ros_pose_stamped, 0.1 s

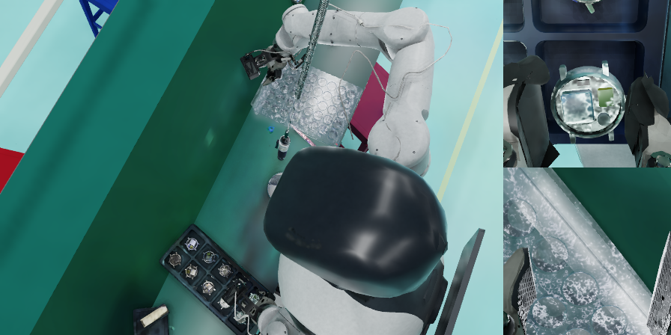R 402 -465 111, 31 36 -88, 76 -65 1, 59. L 127 178 53, 36 -10 -93, -27 -96 0, 36. Camera 176 90 1372, 10 -21 -97, -91 -43 0
right_pose: {position: {x: 0.4020, y: -0.4651, z: 0.1113}, orientation: {x: -0.880, y: -0.407, z: -0.222, w: 0.100}}
right_gripper: {position: 0.0593}
left_pose: {position: {x: 0.1273, y: 0.1780, z: 0.0529}, orientation: {x: 0.973, y: -0.134, z: 0.188, w: 0.026}}
left_gripper: {position: 0.0357}

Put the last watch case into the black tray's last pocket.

right_pose: {position: {x: 0.4018, y: -0.4649, z: 0.1114}, orientation: {x: -0.881, y: -0.406, z: -0.222, w: 0.100}}
right_gripper: {position: 0.0602}
left_pose: {position: {x: 0.1261, y: 0.1784, z: 0.0459}, orientation: {x: 0.973, y: -0.134, z: 0.187, w: 0.027}}
left_gripper: {position: 0.0250}
